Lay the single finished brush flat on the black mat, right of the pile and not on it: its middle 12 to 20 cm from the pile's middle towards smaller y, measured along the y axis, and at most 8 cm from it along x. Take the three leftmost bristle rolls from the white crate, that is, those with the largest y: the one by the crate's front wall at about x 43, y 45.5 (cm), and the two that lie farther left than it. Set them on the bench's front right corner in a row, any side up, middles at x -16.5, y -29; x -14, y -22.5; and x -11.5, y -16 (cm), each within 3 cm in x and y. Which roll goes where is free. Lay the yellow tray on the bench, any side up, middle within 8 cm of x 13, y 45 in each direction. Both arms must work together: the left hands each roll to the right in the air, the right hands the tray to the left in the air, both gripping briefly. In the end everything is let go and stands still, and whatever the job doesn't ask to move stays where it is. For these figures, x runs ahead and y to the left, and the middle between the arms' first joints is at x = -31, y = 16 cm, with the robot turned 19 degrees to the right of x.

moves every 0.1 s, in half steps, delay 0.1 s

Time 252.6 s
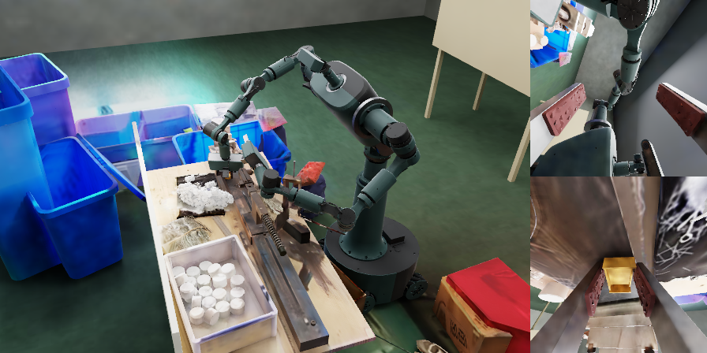C534 R457806696500592538400498505027e490704724 L484735652477484596454415475070e568754556

R496500502501500502493
R496500502500500500493
R496500500498500501493
R496502502
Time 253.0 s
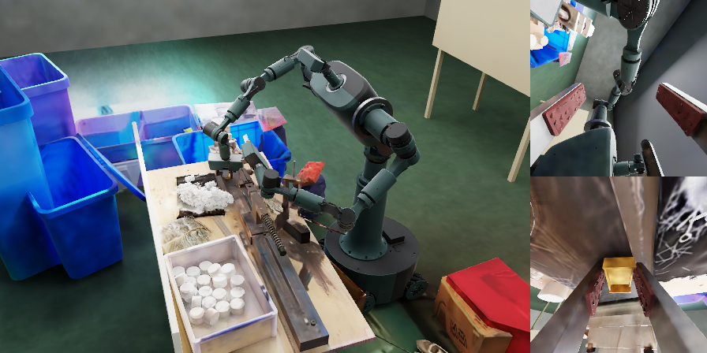C534 R456806696500593538400498505027e490704724 L484735652477484596454415475070e568754556

hold
hold
hold
R503492492495504496490e496498505
R512468471480514483490e482480521
